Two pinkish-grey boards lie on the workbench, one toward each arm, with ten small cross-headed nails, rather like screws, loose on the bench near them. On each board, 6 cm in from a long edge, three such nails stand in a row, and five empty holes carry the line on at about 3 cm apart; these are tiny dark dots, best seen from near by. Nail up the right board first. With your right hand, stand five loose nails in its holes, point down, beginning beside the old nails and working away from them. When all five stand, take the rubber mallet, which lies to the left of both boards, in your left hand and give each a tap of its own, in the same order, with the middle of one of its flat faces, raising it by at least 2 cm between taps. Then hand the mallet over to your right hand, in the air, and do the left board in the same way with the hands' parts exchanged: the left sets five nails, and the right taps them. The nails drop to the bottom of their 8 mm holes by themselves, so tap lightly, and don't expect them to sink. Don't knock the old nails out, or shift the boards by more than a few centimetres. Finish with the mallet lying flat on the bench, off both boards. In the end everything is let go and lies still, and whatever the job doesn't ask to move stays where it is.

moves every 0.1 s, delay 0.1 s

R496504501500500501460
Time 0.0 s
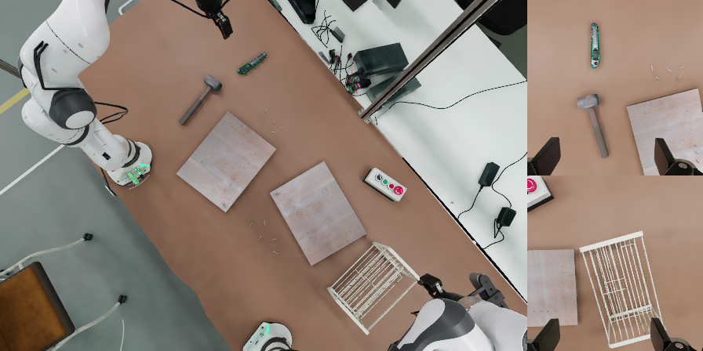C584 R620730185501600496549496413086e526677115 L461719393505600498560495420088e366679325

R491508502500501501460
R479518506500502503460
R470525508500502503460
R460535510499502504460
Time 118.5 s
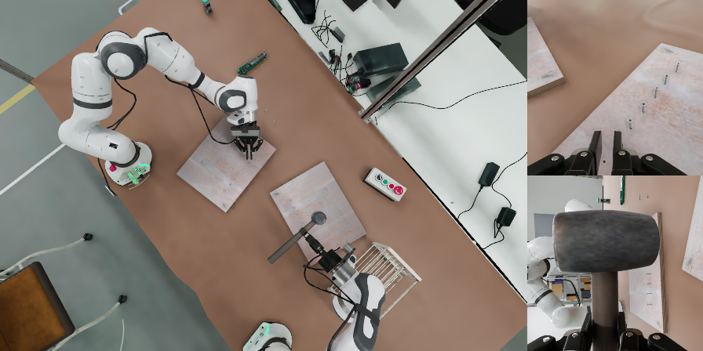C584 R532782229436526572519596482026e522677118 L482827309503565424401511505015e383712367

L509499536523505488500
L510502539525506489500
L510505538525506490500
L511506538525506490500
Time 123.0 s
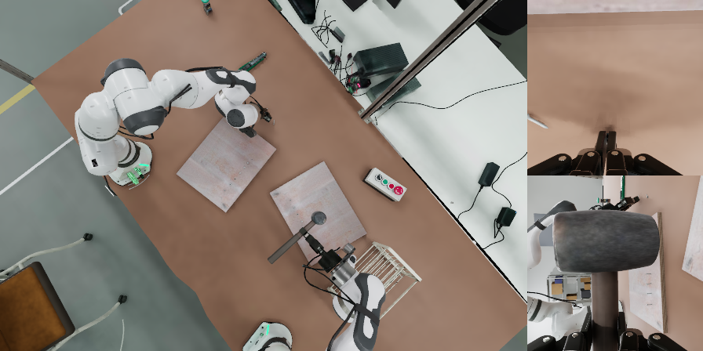C584 R532782229436526572519596482026e522677118 L500837365530589534422502562005e400700331

L491482475482497508495
L493490481487499506495
L493492474483499508495
L493492463477496511495
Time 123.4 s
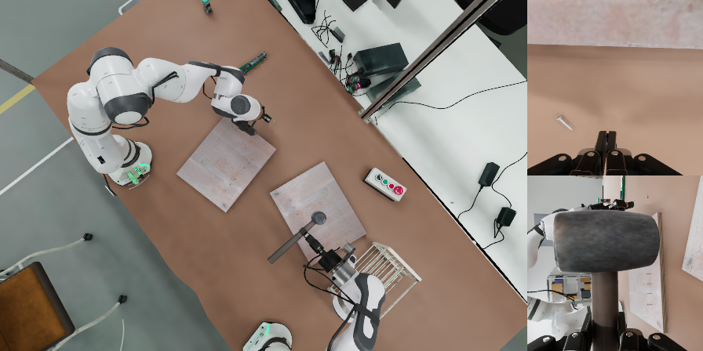C584 R532782229436526572519596482026e522677118 L496834358521596517419507559005e394696337

L490488454470496514495
L492489459472496514495
L492493457472496514495
L492494456472497515495
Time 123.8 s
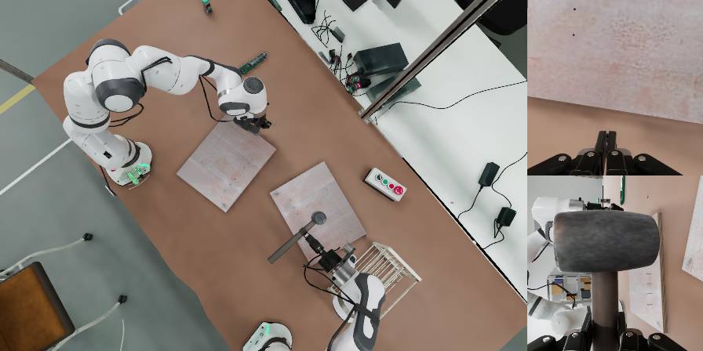C584 R532782229436526572519596482026e522677118 L490830336497596472413511547005e393701347

L493492458473497515495
L492493459474496516495
L493493458474496516495
L493495462476497515495
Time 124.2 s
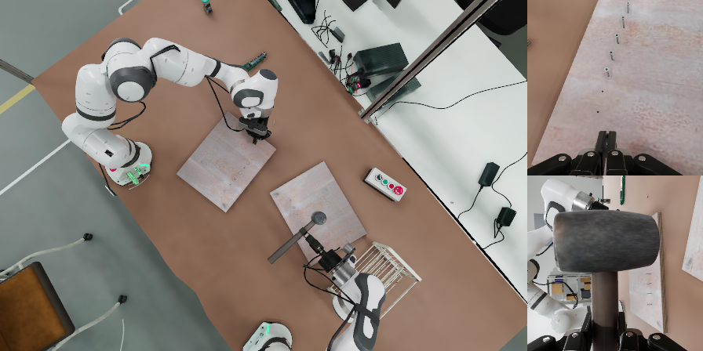C584 R532782229436526572519596482026e522677118 L485828317478575437408506539005e398713355

L494497466478497514495
L496502475484498511495
L499506482488499508495
L501508492495500504495
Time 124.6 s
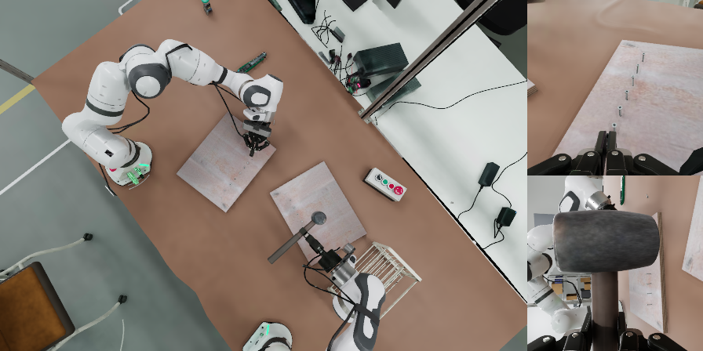C584 R532782229436526572519596482026e522677118 L483829308471556422407501536005e402724360

L502509498
L502504501
L502500501
L501500502
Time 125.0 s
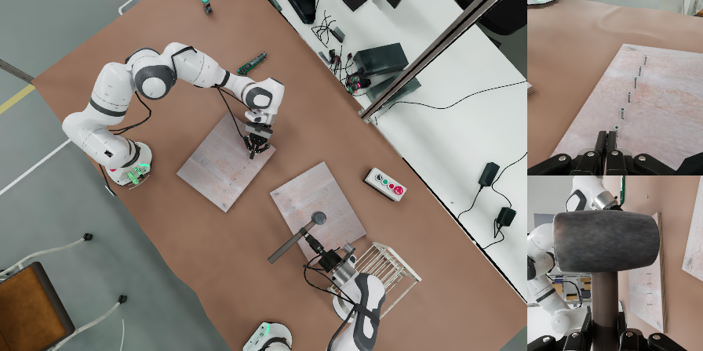C584 R532782229436526572519596482026e522677118 L483831307470554422407500536005e404728360

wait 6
L501501500
L501503501
L501505501
L501507500
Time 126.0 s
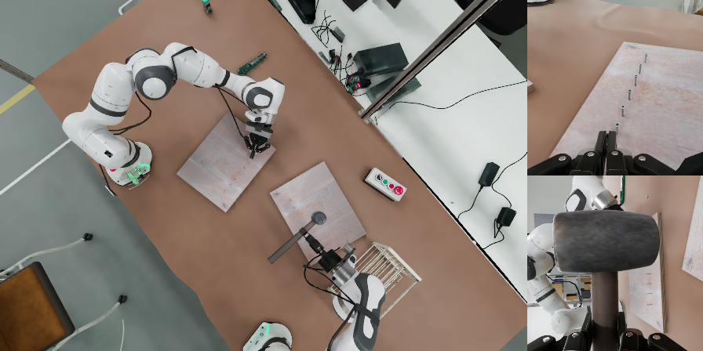C584 R532782229436526572519596482026e522677118 L483832307470555422407500536005e404728360

L501507500
L501506500
L500505499
L500505498
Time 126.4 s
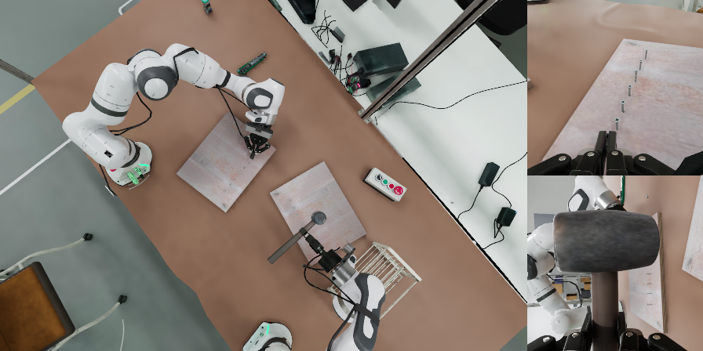C584 R532782229436526572519596482026e522677118 L483835307470555422407500536005e405730360

L500505498
L500505498
L500505498
L500505498
L500505498
L500505498
L500505498
L500505498
hold
L500498500
L500498501
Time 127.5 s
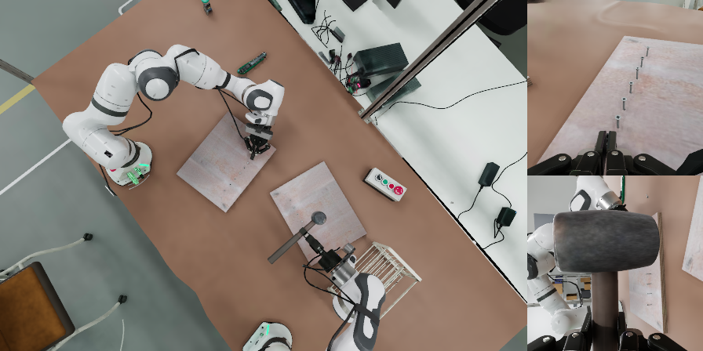C584 R532782229436526572519596482026e522677118 L483836307470555422407500536005e405730360

hold
hold
hold
hold
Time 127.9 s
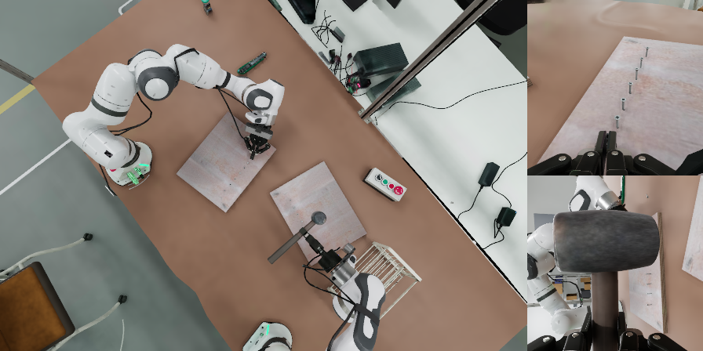C584 R532782229436526572519596482026e522677118 L483835307470555422407500536005e405730360

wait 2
L500500500499500500514
L500500500499500500510
L500500500499500500510
hold
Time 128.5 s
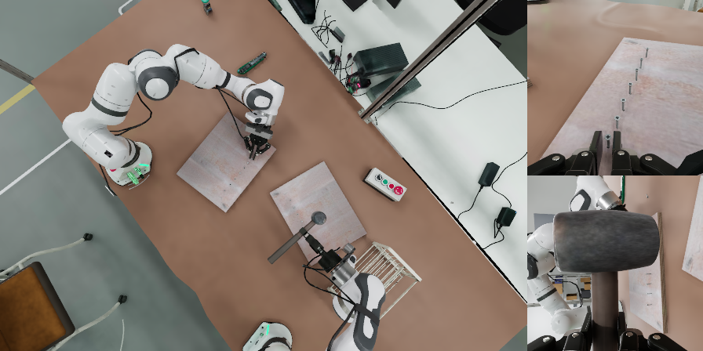C584 R532782229436526572519596482026e522677118 L483835307470554421407501536015e405730360

L500494499
L500489500
L501481503503499500500
L501478505506499500500
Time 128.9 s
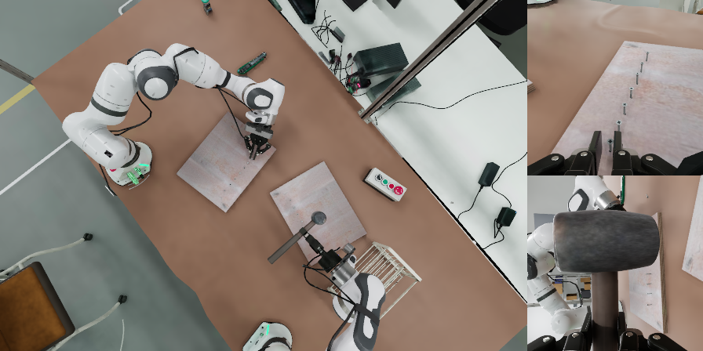C584 R532782229436526572519596482026e522677118 L484831307470555422407500536015e404727359

L506483512513499499500
L510492518519498499500
L514500525526497498500
L515503528529497497500
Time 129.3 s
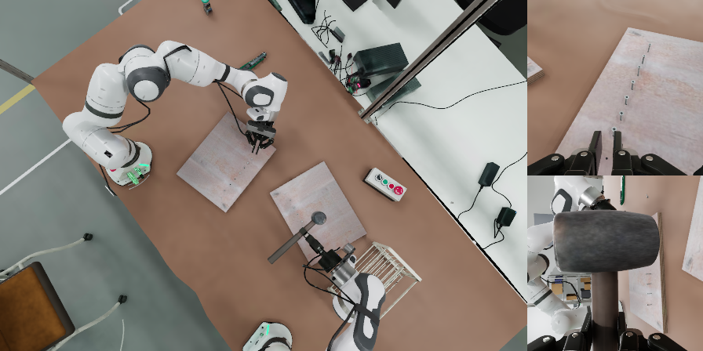C584 R532782229436526572519596482026e522677118 L489826317475577442405492531015e402715352

L516505530531496496500
L516506530530496496500
L516508531530496495500
L517508531530495494500
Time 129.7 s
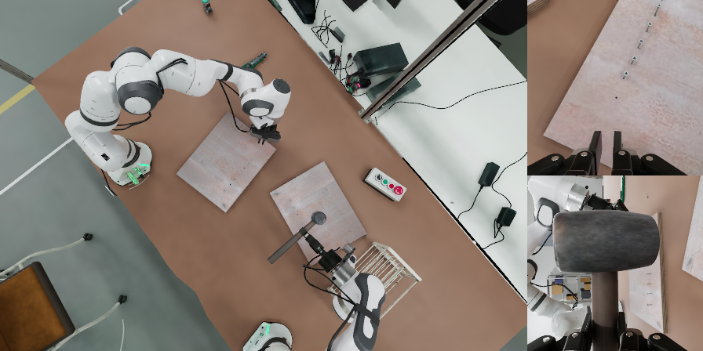C584 R532782229436526572519596482026e522677118 L497828330483597480403487520015e403706340

L517508531530495493500
L517509532530495493500
L518510532530494492500
L518510532530495492500
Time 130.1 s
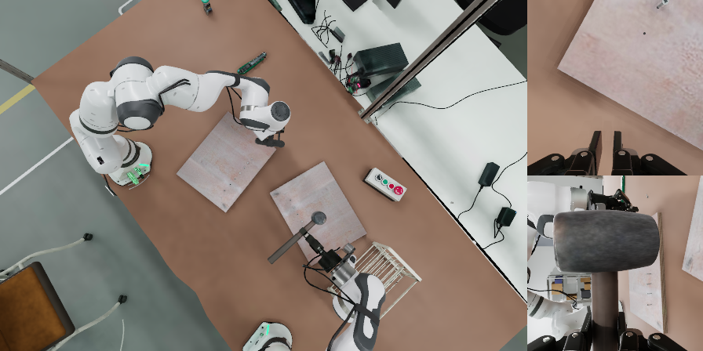C584 R532782229436526572519596482026e522677118 L504831343494597523401492507015e406705329

L516512528526496492500
L515514525522496492500
L511518518514498494500
L507519511509499497500
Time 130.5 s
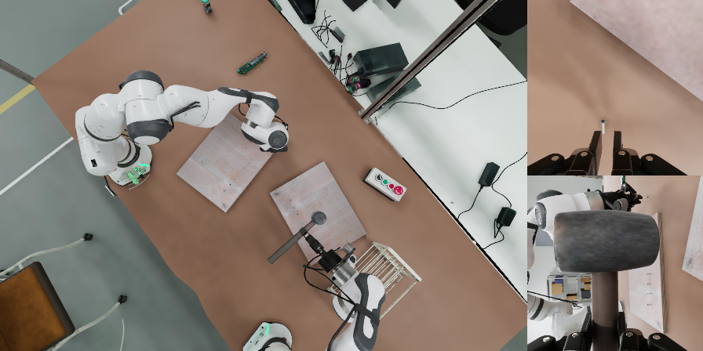C584 R532782229436526572519596482026e522677118 L509837351500588547400499502015e411708323

L504514505503499499500
L503509503
L501504501
L500503500
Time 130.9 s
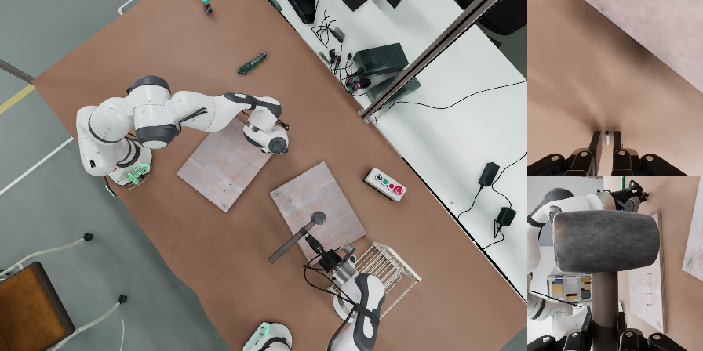C584 R532782229436526572519596482026e522677118 L510841352500587549400500501015e414712321

L500503500
L500502500
L501502501
L501503501
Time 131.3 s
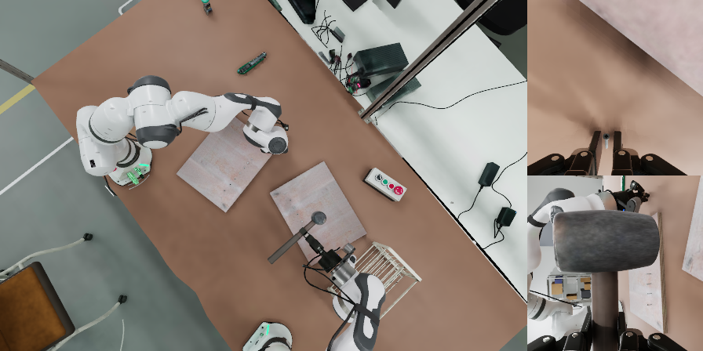C584 R532782229436526572519596482026e522677118 L510842352500587550400500501015e414712321

L501503501
L500503500
L500503500
L500503500
L500503500
L500503500
L500503500
L500503500
L500501500
L501500500
L501500500500500500484
L501500500500500500484
L500500500500500500487
L500500500500500500495
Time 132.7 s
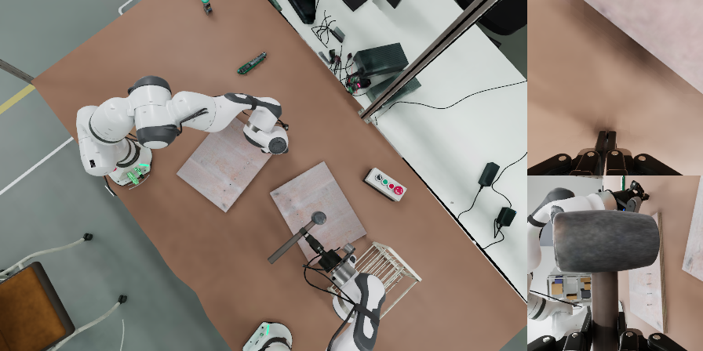C584 R532782229436526572519596482026e522677118 L510842352501587550400500501005e413712321

L500500500500500500495
L500500500500500500495
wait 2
L500495500
L500489500
L497481496495501500495
L493477491490500500495
L487481484480500500495
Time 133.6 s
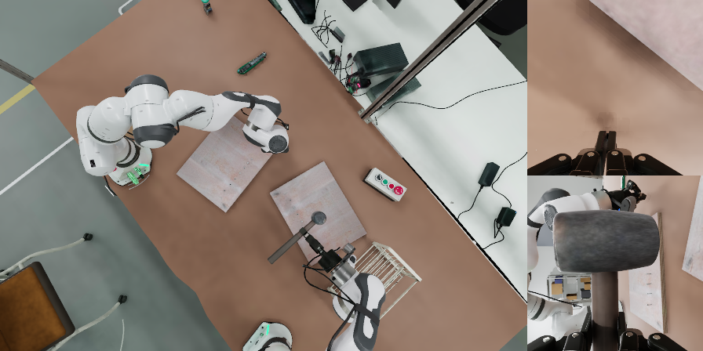C584 R532782229436526572519596482026e522677118 L509835349501592540400501501005e409708325

L484486479474501501495
L482490474469501501495
L482490472468500501495
L483491469467500501495
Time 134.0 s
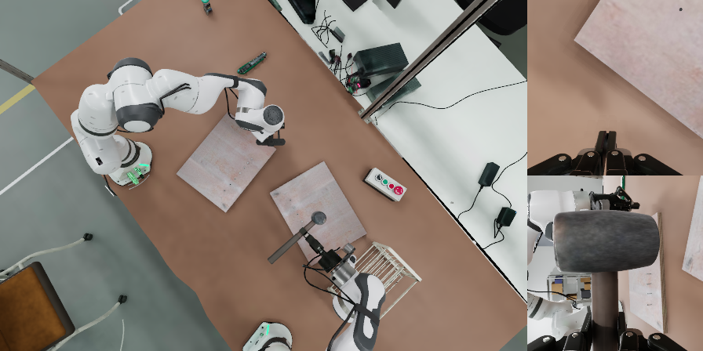C584 R532782229436526572519596482026e522677118 L502831338500600497400500500005e401702336

L482492470468501500495
L483493470467501500495
L483493470467501500495
L484494470467501500495
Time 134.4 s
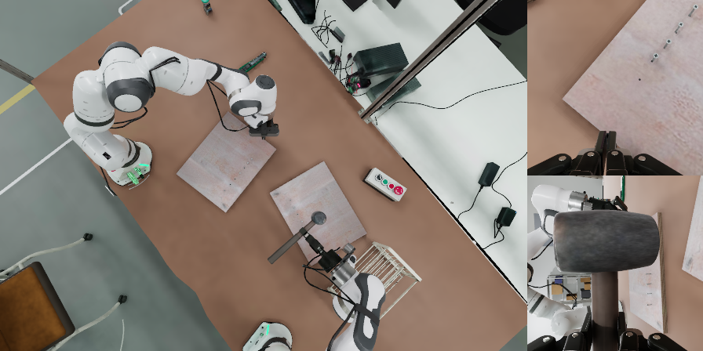C584 R532782229436526572519596482026e522677118 L495829327499590456400499501005e395705349

L485493471468500500495
L486495473471501500495
L489497477474501500495
L493502484481500500495
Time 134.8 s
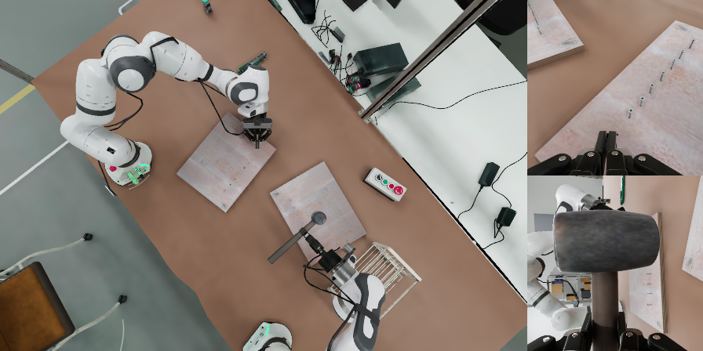C584 R532782229436526572519596482026e522677118 L488828315498561421400498501005e392716363

L495505489487500499495
L498506495494501499495
L500505498
L501502501
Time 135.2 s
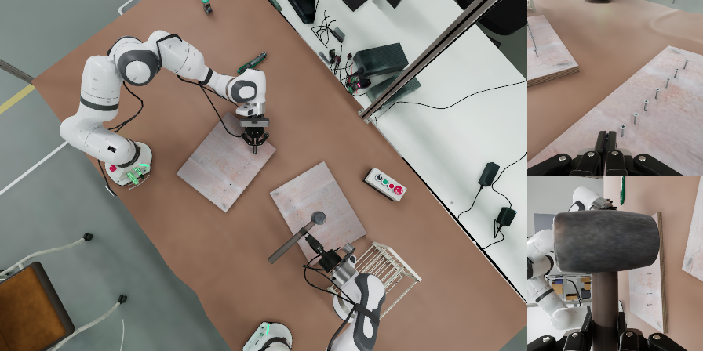C584 R532782229436526572519596482026e522677118 L488831313499553416400499501005e392722368

hold
L500498500
L500498501
L500498501
hold
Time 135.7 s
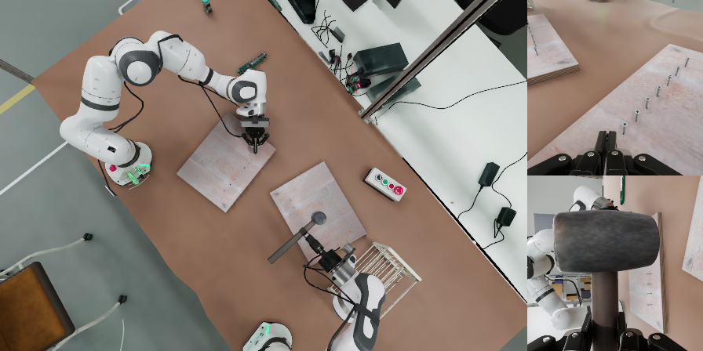C584 R532782229436526572519596482026e522677118 L488832313498554416400499502005e393723368

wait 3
L500501500
L500503500
L500506500
L500508500
L501508500
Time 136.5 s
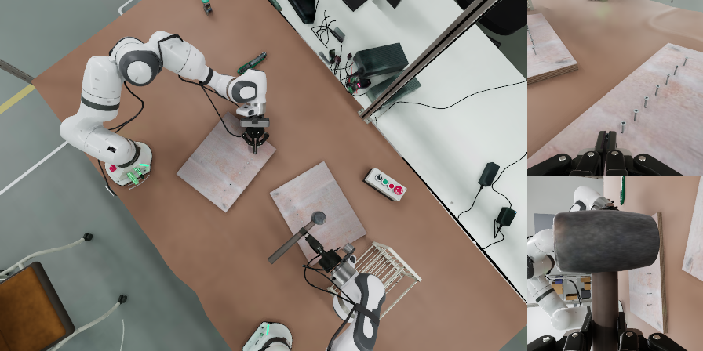C584 R532782229436526572519596482026e522677118 L487833313498554416400499502005e393724368

L502506500
L502506499
L502506498
L502505498
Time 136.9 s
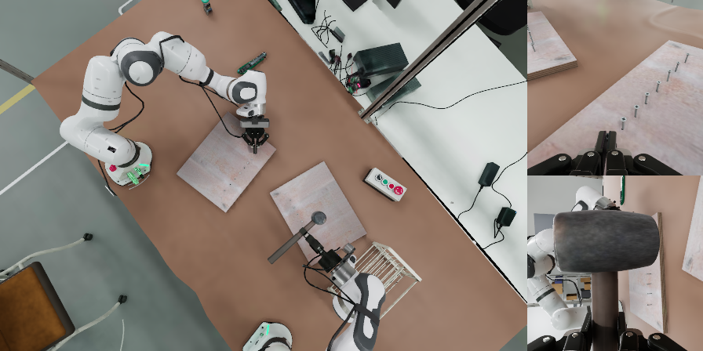C584 R532782229436526572519596482026e522677118 L487835313498554416400499502005e393725369

L501504499
hold
hold
R495502503 L501501500500500500514
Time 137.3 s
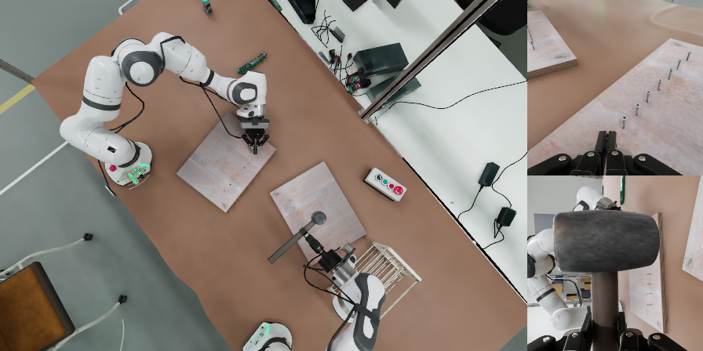C584 R532782229436526572519596482026e522677119 L487835313498554416400499502005e393725369

R490505506500499500490 L501500500500500500510
R476512514500497499490 L501500500500500500510
R467517520500496499490
R457522527500496498490 L500495500
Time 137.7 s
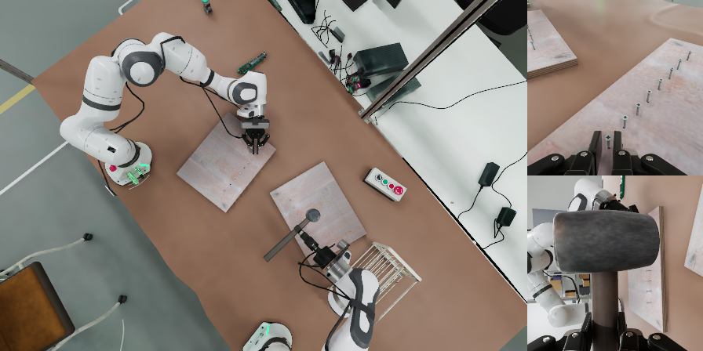C584 R521787235433527569521596483026e528679122 L488835313498554416400499502015e393724368

R452525530500495498490 L500489499
R448526533501495498490 L499475501
R449526534501495498490 L496466503
R451527533501495498490 L488463512504499500500
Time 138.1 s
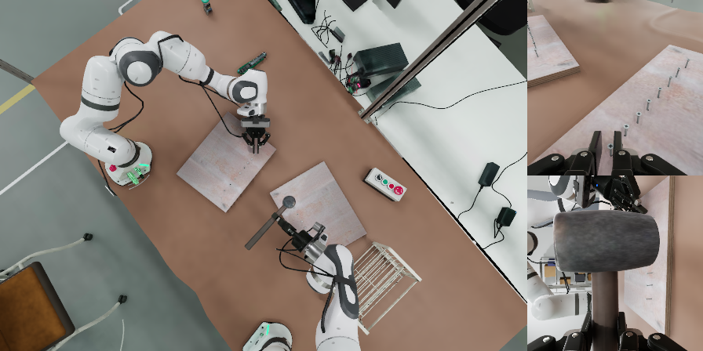C584 R499798247428529563525596485026e539687133 L487825314498555416400499502015e389718367

R449526532501494498490 L482467518506499500500
R448526533501495499490e514533545 L473471529509500500500
R449527533501495499490e504534546 L468474536510500500500
R449527533501494499490 L464479540512500500529
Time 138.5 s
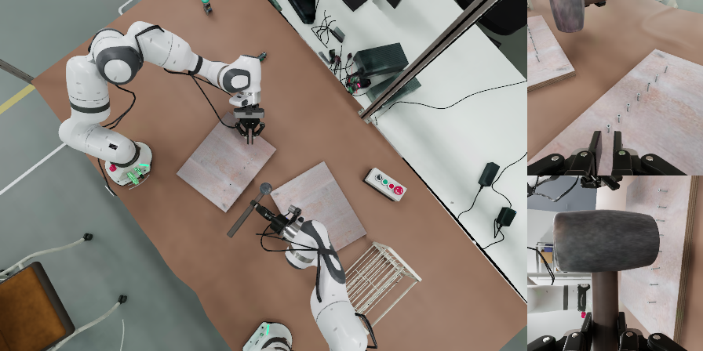C584 R479807258424529558527595488026e546699147 L479814326498564423400499502015e381705362

R450526534501494499490 L464481538512500500529
R458523529501495499490 L470486530510500500526
R464520524501496499490 L476488525508500500517
R477512516501497499490 L484494516505500500509
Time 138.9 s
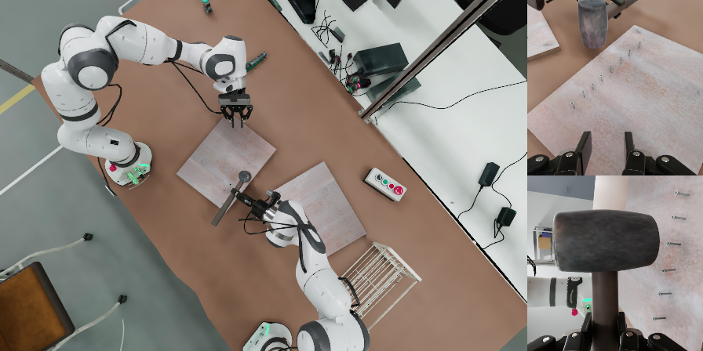C584 R459817271420529552529595492026e543712163 L466807341499575434400499501044e371693354

R486508510 L489497510503500500500
R496504504 L495500502
R499501501 L498501500
hold
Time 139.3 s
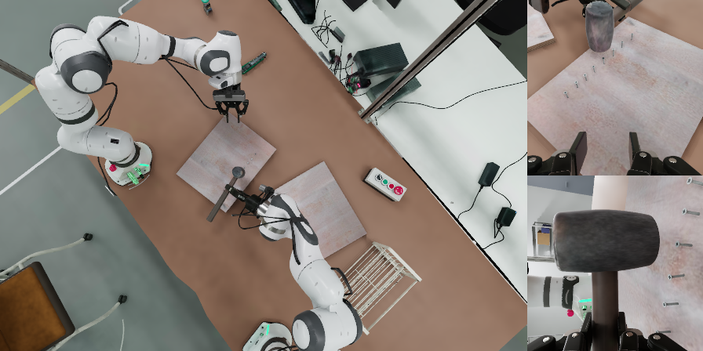C584 R456819273419529552529595492026e542716166 L464807342499576435400499501044e369690352

hold
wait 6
R499507500
R499514501500499502490
R499521501
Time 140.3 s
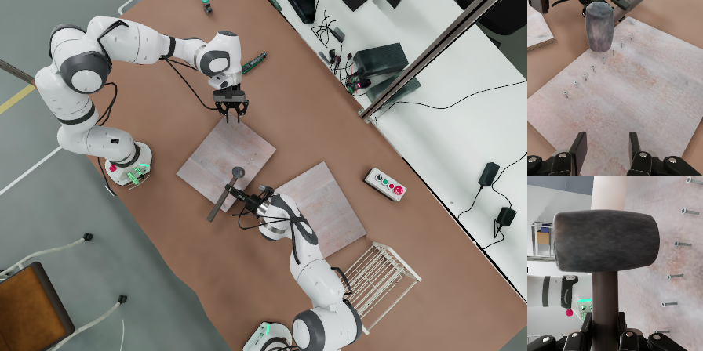C584 R456822273419528551528596492026e542718168 L464807342499576435400499501044e369690352

R500522502
R500515501
R499508501
R500504501
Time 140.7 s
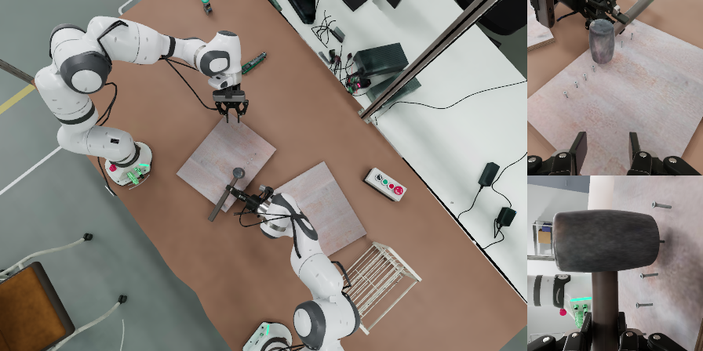C584 R456828273418528551528596493026e543723170 L464807342499576435400499501044e369690352

R501505500
R503494502
R505483504
R512474512
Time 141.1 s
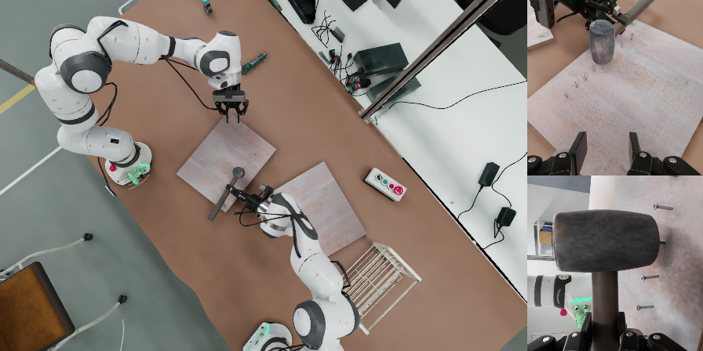C584 R457825274418527551528596493026e543722169 L464807342499576435400499501044e369690352

R515472517
R512494512
R505514505
R499526499
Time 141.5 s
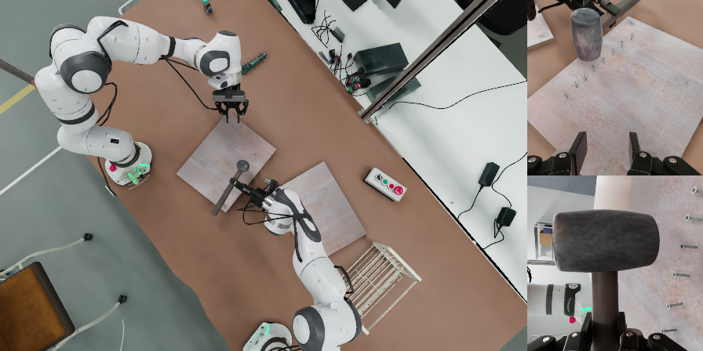C584 R461821279419528551528596492026e542720168 L464807342499576435400499501044e369690352

R499522501
R501513502
R500509501
R499506501
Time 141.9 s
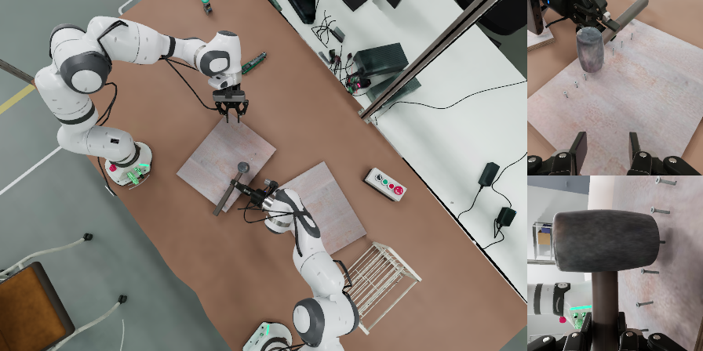C584 R461828279418527551528596493027e543725171 L464807342499576435400499501044e369690352

R500506501
R503494502
R505482504
R511474512
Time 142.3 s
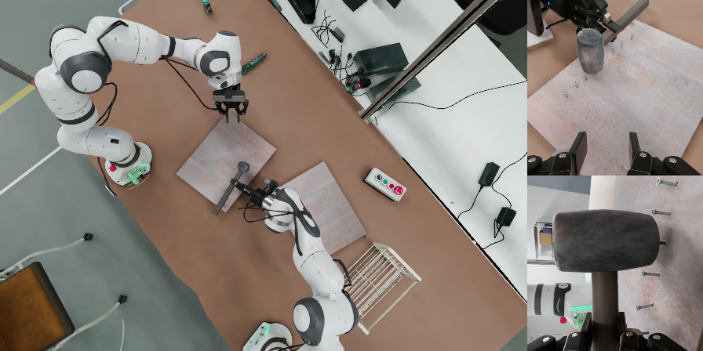C584 R462825281418528551528596493027e543724170 L464807342499576435400499501044e369690352

R513472517
R510495512
R505515505
R499526499
